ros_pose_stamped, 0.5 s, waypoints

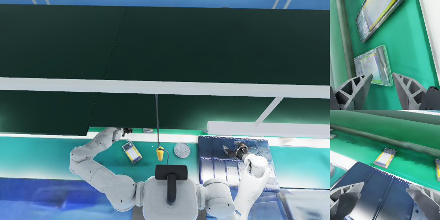R 362 -405 151, 76 32 -56, 40 -92 3, 79. L 567 321 28, 68 -26 -68, -66 19 -73, 33. Camera -121 19 1244, 57 2 -82, 4 -100 0
right_pose: {position: {x: 0.3619, y: -0.4050, z: 0.1508}, orientation: {x: -0.864, y: -0.186, z: -0.460, w: 0.085}}
right_gripper: {position: 0.0788}
left_pose: {position: {x: 0.5671, y: 0.3206, z: 0.0275}, orientation: {x: -0.542, y: 0.741, z: -0.333, w: 0.216}}
left_gripper: {position: 0.0328}

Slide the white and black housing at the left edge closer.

left_pose: {position: {x: 0.5544, y: 0.3202, z: 0.0521}, orientation: {x: -0.541, y: 0.739, z: -0.339, w: 0.218}}
left_gripper: {position: 0.0330}
